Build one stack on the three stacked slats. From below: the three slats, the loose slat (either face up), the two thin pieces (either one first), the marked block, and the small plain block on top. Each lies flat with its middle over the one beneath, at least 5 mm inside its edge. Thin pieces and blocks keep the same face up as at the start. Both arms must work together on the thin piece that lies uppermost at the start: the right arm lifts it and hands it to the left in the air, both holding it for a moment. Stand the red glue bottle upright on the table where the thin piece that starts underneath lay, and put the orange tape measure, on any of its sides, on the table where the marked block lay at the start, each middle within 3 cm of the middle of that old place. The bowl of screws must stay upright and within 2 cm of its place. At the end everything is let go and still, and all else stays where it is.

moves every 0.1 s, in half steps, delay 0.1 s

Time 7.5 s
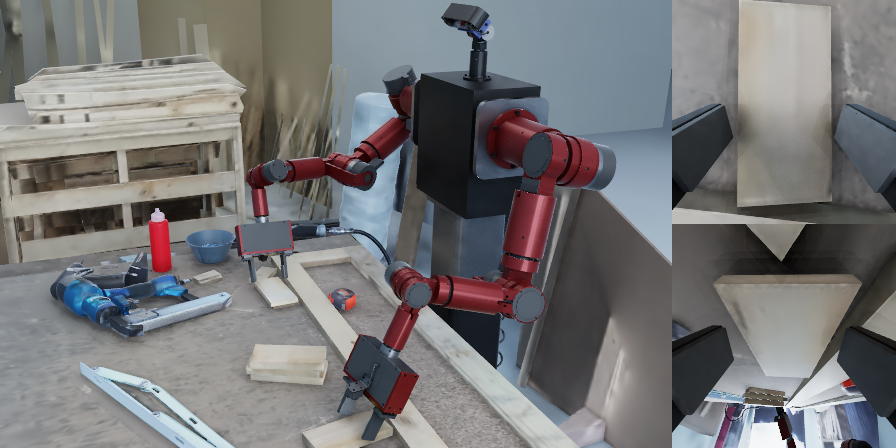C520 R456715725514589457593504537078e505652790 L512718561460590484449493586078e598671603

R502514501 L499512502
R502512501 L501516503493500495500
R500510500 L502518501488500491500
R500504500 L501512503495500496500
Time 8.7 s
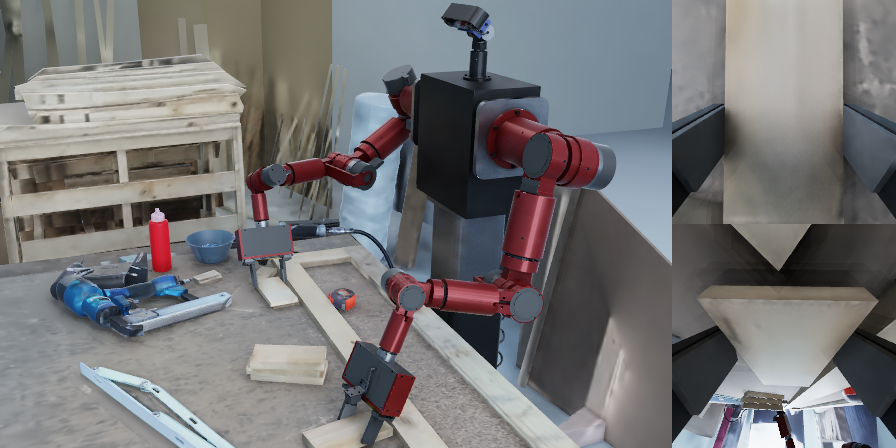C520 R456717726514589457593503537072e505652790 L512721561463590478449500586074e598671604

R500476500500500500504 L500476500500500500504
R498474499 L498472499
R498474499 L498472499
R498474499 L498472499
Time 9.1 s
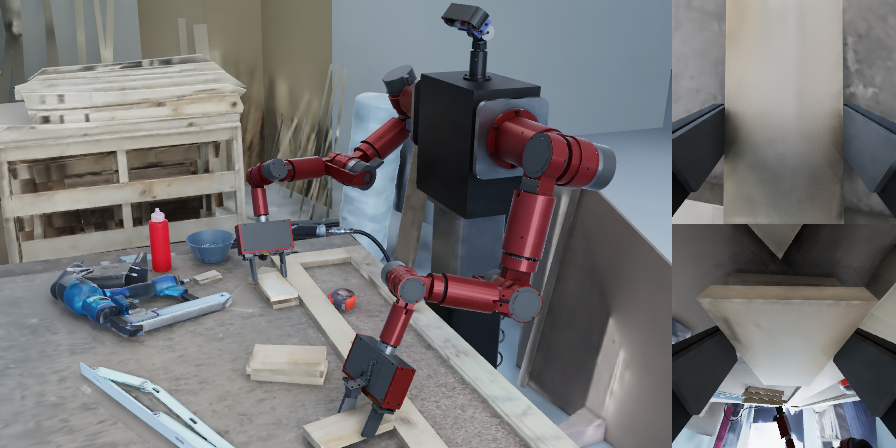C520 R457712725514589457593503538072e505652790 L512716562463591479449500586074e597671604

R498474499 L498472499
R500484500 L498484499
R500496500 L498496499
hold
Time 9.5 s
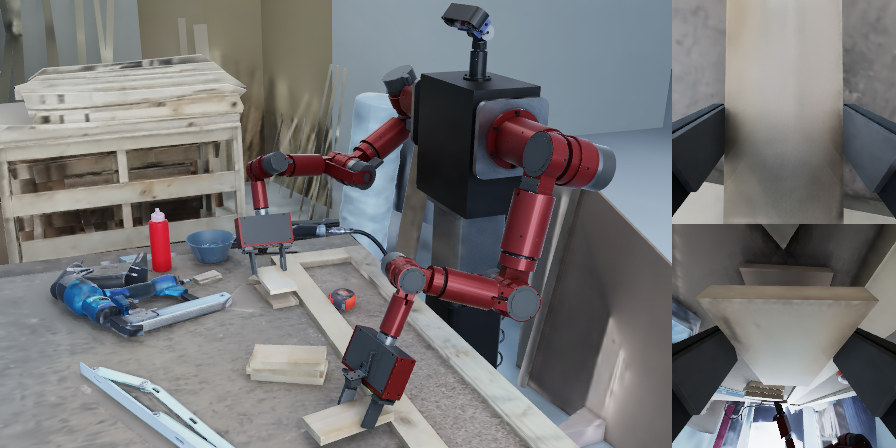C520 R457708725514589457593503538072e504651790 L512712562463590479449500586074e594670604

hold
L477496532502510501500e486498510
L422482618504534500500e448490532
L374452707507558498500e409474556
L363418750504570501500e393458571
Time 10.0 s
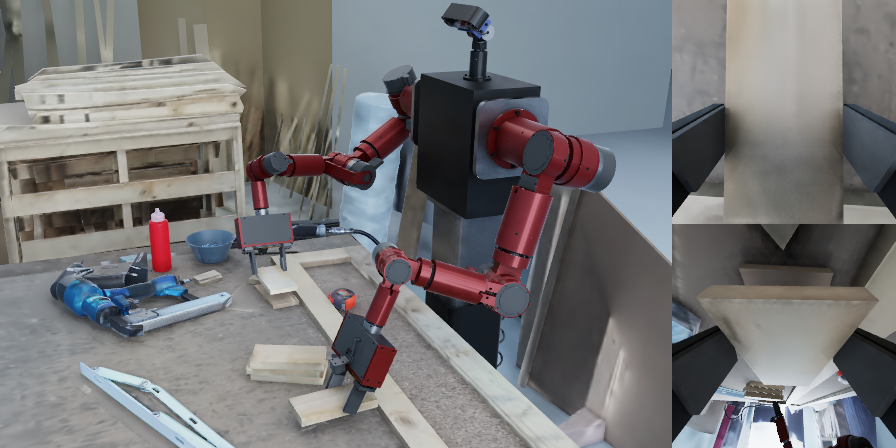C520 R457708725514589457593503538072e504652790 L498708586461592490472498596074e587667609

L385402728497566508500e406452570
L431424651495544507500e440464548
L475468561499516504500e476484519
L496494511
